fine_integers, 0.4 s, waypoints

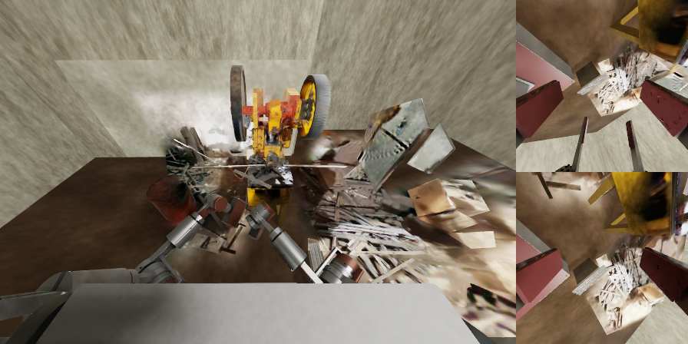R 481 -35 73, 42 -20 -88, 75 -48 47, 84. L 523 68 66, 14 -55 -83, 81 -42 41, 84. Base. Camera 58 0 886, 74 0 -68, 0 -100 0
48076,-3496,7254,23738,13220,3933,8400,52300,6836,6610,22453,12206,-1947,8400,0,0,0

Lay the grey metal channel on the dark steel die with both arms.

48065,-3494,7270,23751,13210,3933,8400,52305,6842,6609,22455,12201,-1932,8400,1872,741,0
